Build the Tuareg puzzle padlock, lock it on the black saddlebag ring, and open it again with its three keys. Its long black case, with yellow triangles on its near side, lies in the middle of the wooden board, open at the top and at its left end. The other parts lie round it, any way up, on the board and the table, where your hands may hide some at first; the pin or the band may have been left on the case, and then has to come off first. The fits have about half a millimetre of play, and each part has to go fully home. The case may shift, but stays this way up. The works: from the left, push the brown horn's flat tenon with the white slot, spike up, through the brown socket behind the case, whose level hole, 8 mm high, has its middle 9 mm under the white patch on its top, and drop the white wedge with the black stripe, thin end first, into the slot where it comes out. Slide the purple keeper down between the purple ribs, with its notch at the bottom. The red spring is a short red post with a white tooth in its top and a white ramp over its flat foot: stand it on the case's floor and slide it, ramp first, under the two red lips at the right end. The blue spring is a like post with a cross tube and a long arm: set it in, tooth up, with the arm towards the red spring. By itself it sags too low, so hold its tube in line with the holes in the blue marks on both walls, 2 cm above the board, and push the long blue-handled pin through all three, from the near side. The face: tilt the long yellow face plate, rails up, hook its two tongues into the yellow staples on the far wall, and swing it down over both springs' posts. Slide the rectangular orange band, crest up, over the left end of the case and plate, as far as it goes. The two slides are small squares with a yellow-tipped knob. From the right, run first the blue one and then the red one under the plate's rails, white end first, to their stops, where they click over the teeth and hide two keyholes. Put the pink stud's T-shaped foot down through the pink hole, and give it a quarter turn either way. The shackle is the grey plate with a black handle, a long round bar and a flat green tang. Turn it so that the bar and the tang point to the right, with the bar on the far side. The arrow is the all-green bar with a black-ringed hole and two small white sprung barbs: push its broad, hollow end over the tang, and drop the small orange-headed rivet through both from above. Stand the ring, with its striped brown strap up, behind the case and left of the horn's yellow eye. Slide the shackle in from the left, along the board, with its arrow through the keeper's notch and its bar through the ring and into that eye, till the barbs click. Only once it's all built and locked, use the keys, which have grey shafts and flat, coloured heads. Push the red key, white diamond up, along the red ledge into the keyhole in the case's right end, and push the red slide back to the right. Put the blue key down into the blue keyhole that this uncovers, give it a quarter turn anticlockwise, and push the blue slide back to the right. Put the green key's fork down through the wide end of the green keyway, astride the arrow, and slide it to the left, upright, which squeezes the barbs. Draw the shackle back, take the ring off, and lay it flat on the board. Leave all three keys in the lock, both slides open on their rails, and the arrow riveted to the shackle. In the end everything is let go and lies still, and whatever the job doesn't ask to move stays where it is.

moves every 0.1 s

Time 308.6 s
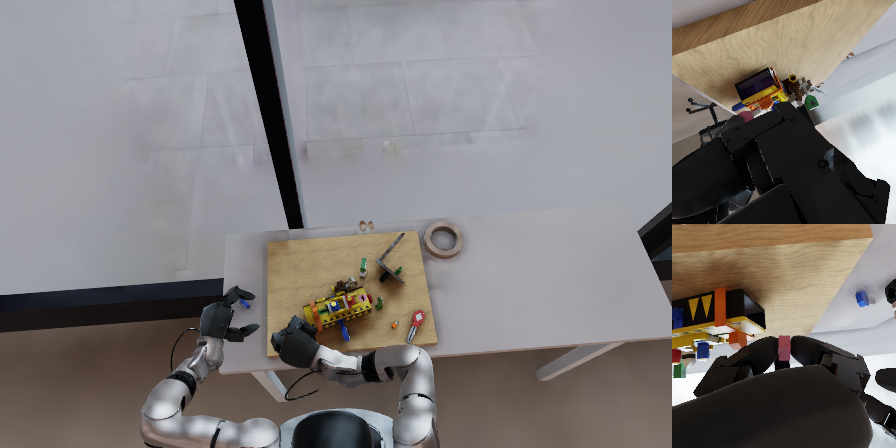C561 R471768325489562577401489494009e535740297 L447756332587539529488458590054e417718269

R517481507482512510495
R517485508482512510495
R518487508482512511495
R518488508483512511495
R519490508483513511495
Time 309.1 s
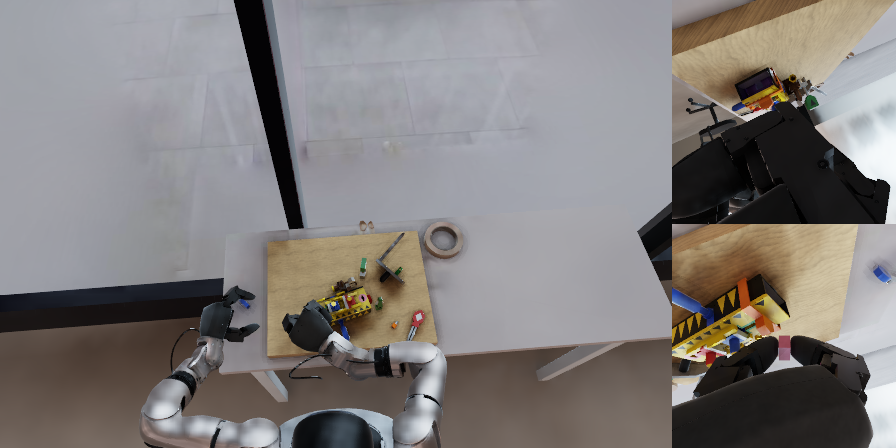C561 R479762329491579561404476517009e541738297 L447756332587539529488458590054e417718269

R519491509483513511495
R519492509482513511495
R519493509482513511495
R519493508482513511495
R519493509483513510495
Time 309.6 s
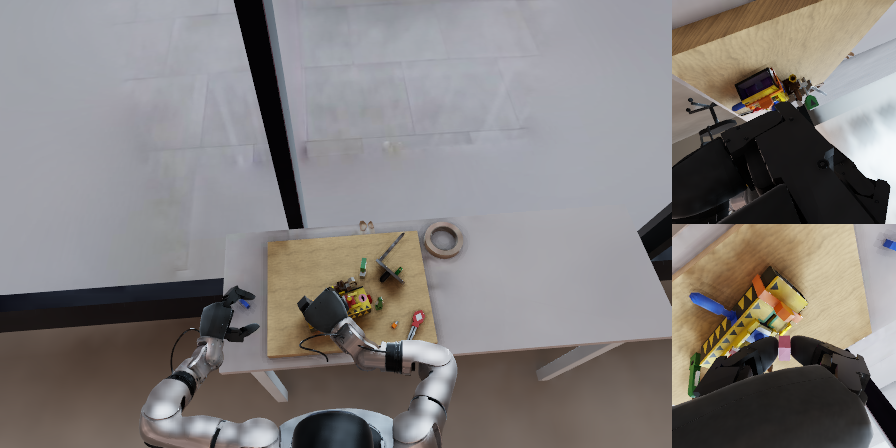C561 R487759333489591541415470543009e547737296 L447756332587539529488458590054e417718269

R520492509483513510495
R520493509483513510495
R520493509483513511495
R520494509483513511495
R521495510483513511495
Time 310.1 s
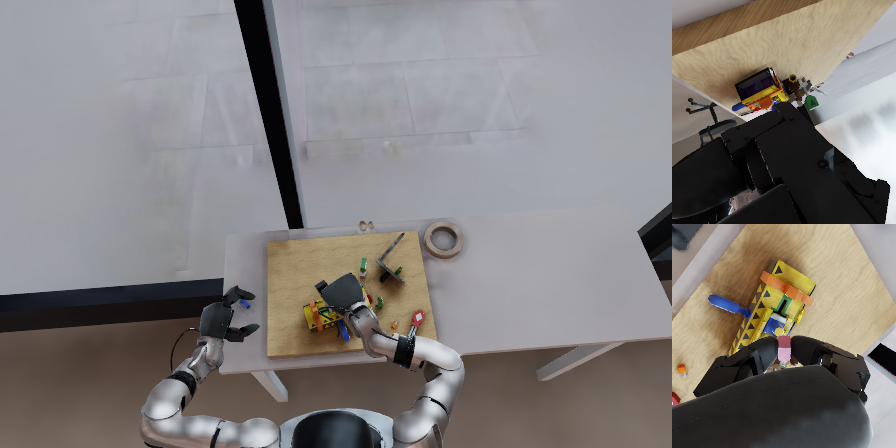C561 R495756338480596519430472566009e550736294 L447756332587539529488458590054e417718269

R522496510483513510495
R521496510483513510495
R521498510483513510495
R522499510483514510495
R523503510483514510495
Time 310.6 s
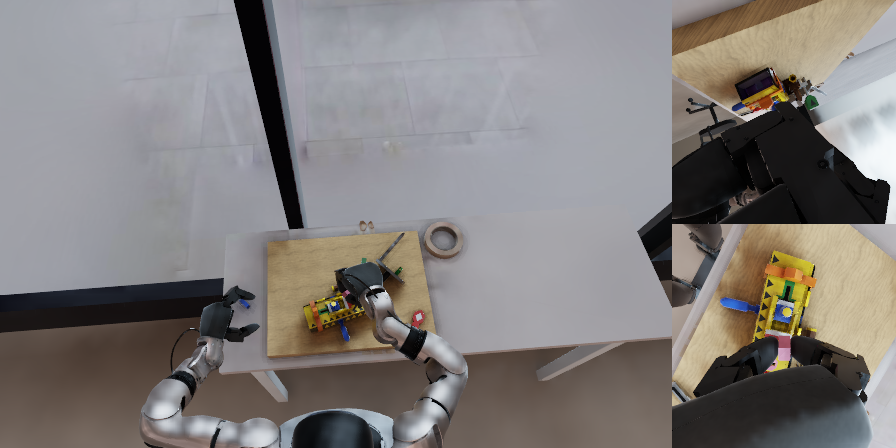C561 R504755342468595500448483584009e552735294 L447756332587539529488458590054e417718269

R523507511483514510495
R521512510485512509495
R517514508487510508495
R514514506490508507495
R510509504493505505495
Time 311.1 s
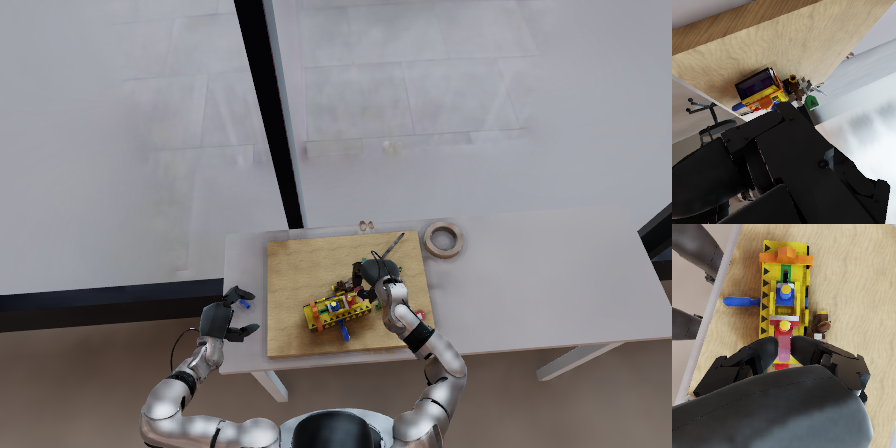C561 R511761346456589487465496593009e552736293 L447756332587539529488458590054e417718269

R507508503496503503495
R504508502498502502495
R503509501
R504508501499501501495
R503507501
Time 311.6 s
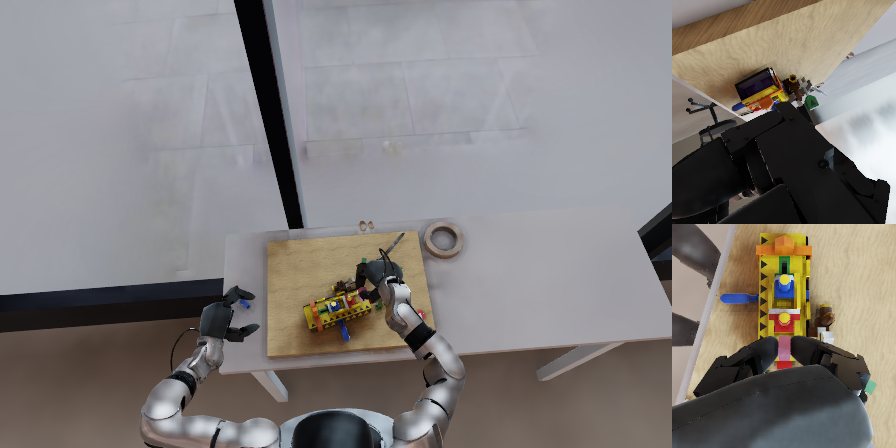C561 R512765346454587485467499595009e551738292 L447756332587539529488458590054e417718269

R503507501499501501495
R503506501
R502503501
hold
hold
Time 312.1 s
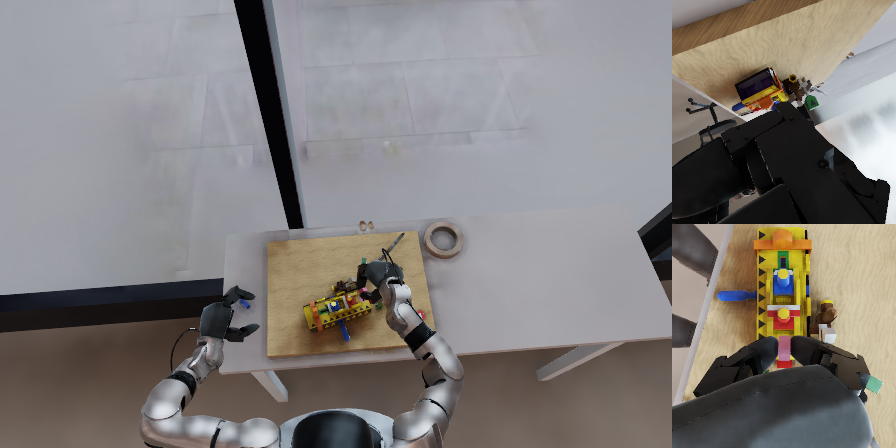C561 R513767347453587485468499595009e551738292 L447756332587539529488458590054e417718269

hold
hold
R501502499
R502504499
R501506499
R501506499
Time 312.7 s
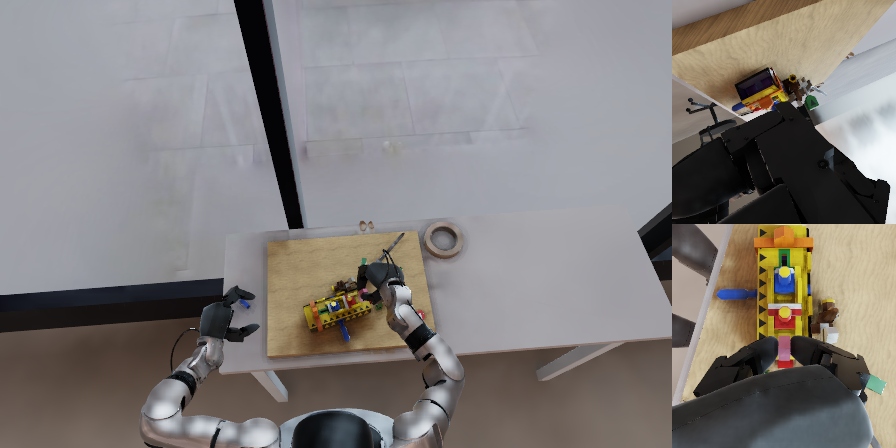C561 R513768346453587485468499595009e551739292 L447756332587539529488458590054e417718269

R501505499
R500503499
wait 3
R500502500
R500504500499500499495
R501505500
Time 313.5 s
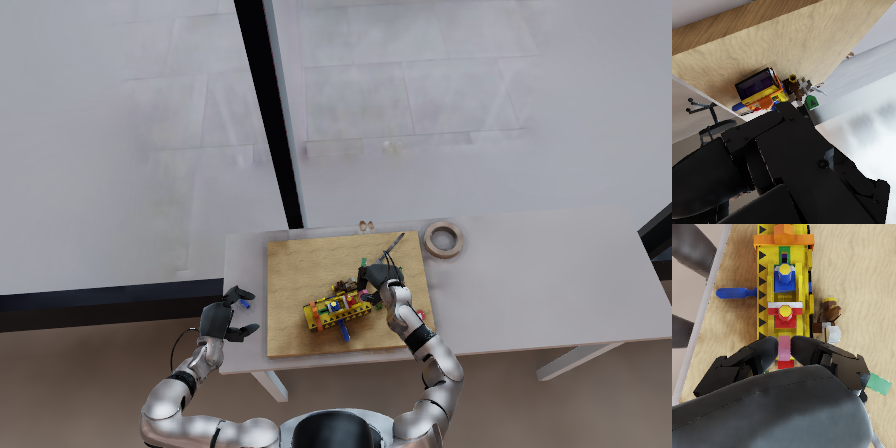C561 R513769346453587485469500595009e551740291 L447756332587539529488458590054e417718269

R501505500
R500502500
hold
hold
hold
R500504500
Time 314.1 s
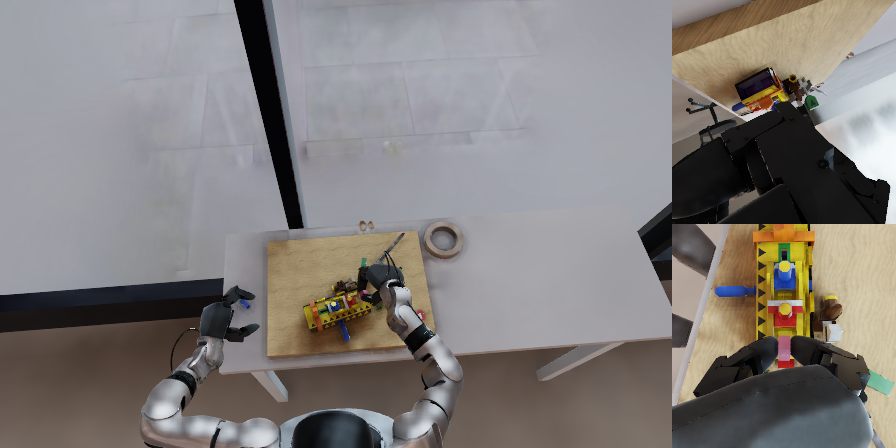C561 R513770347453587485469500595009e550740291 L447756332587539529488458590054e417718269

R500506500
R500506500
R500504499
hold
hold
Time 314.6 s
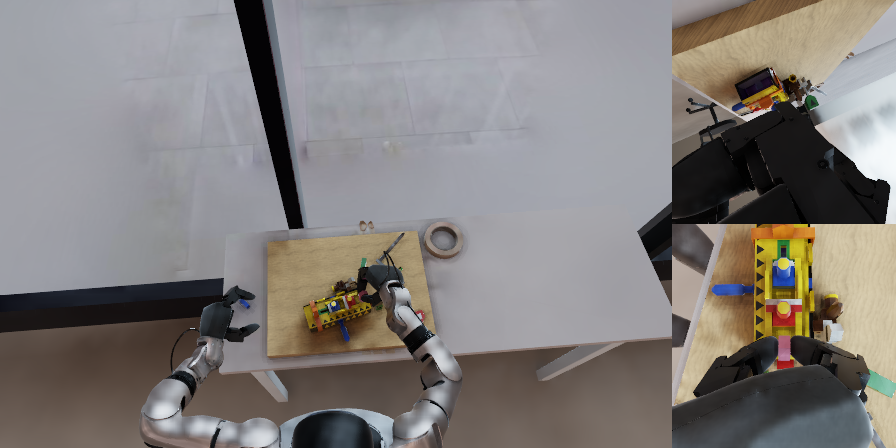C561 R513771347453587485469500595009e550740291 L447756332587539529488458590054e417718269

hold
R500504499
R500507499
R500507499
R500505498
R500503498
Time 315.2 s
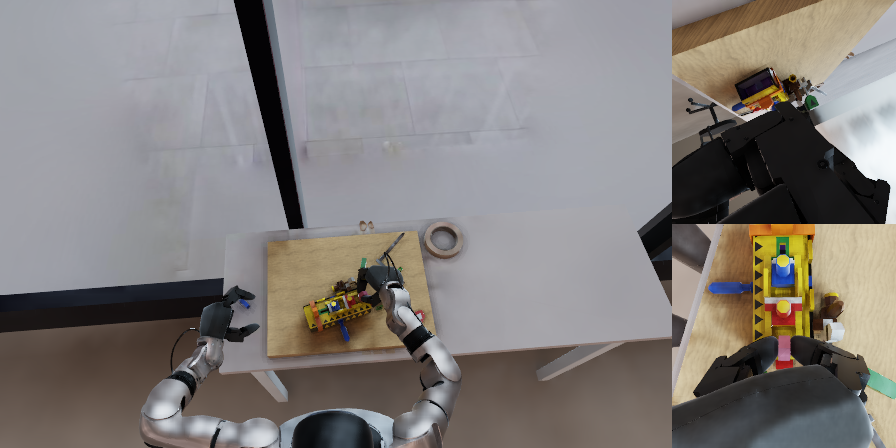C561 R513773347453587486469499595009e550741291 L447756332587539529488458590054e417718269

R500502498
R500502498
R500502498
R500502498
R500502498
R500502499
hold
hold
hold
R500502501
R500502501
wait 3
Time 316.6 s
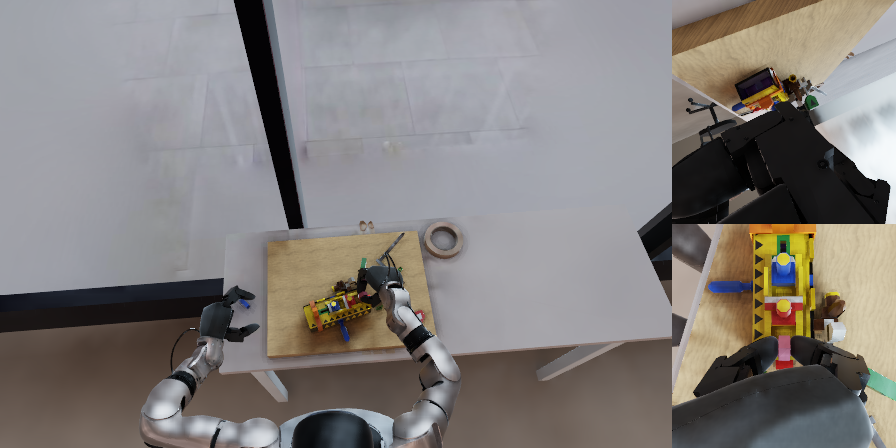C561 R513773347453587485468499595009e549741291 L447756332587539529488458590054e417718269

R500499501500501500522
R500498502500501500522
R500498502500501500515
R500495504503501500511
R500494504503500500508
